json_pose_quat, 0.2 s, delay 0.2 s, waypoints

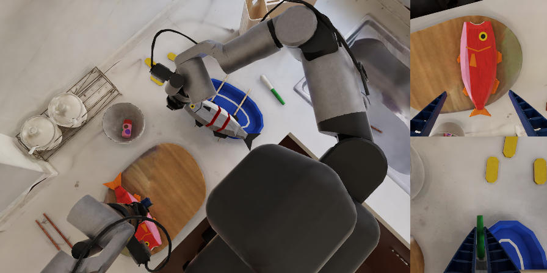R 441 -151 234, 25 7 -97, 24 -97 0, 11. L 264 201 298, 0 0 -100, 19 98 0, 99. Camera 141 30 1240, 15 -15 -98, -70 -71 0
{"right": {"position": [0.441, -0.151, 0.234], "rotation": [0.017, -0.984, -0.120, -0.131], "gripper": 0.011}, "left": {"position": [0.264, 0.201, 0.298], "rotation": [0.000, 0.094, 0.996, 0.000], "gripper": 0.099}}

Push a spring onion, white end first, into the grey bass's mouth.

{"right": {"position": [0.436, -0.154, 0.233], "rotation": [0.016, -0.984, -0.120, -0.131], "gripper": 0.004}, "left": {"position": [0.264, 0.202, 0.297], "rotation": [0.002, 0.091, 0.996, -0.001]}}
